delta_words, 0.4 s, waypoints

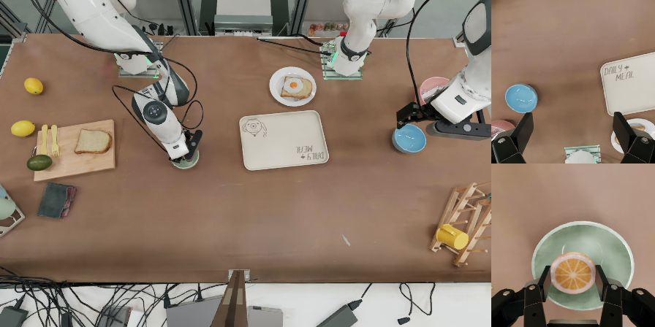R -246 975 386, 2 100 5, -34 5 -94, 57. L 478 612 319, 3 100 4, -99 3 13, 88. Camera 1035, 1 95 33, 100 -1 0

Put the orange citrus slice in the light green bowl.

R left 1 down 15 near 10 tipnear 3 tipleft 1 close 40
